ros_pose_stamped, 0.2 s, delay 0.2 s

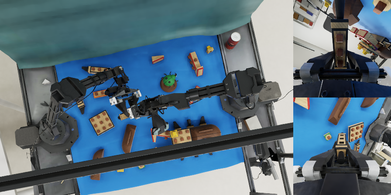R 7 65 174, 4 54 -84, -23 83 52, 30. L 10 91 135, -97 -11 -19, 20 -82 -53, 31. Camera -193 47 1399, 20 -3 -98, -18 -98 0
right_pose: {position: {x: 0.0066, y: 0.0654, z: 0.1742}, orientation: {x: -0.104, y: 0.954, z: 0.277, w: 0.053}}
right_gripper: {position: 0.0304}
left_pose: {position: {x: 0.0098, y: 0.0911, z: 0.1347}, orientation: {x: -0.726, y: -0.262, z: 0.619, w: 0.145}}
left_gripper: {position: 0.0309}

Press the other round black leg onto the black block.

right_pose: {position: {x: 0.0072, y: 0.0623, z: 0.1989}, orientation: {x: -0.106, y: 0.949, z: 0.292, w: 0.047}}
right_gripper: {position: 0.0000}
left_pose: {position: {x: 0.0115, y: 0.0912, z: 0.1352}, orientation: {x: -0.727, y: -0.262, z: 0.618, w: 0.143}}
left_gripper: {position: 0.0000}
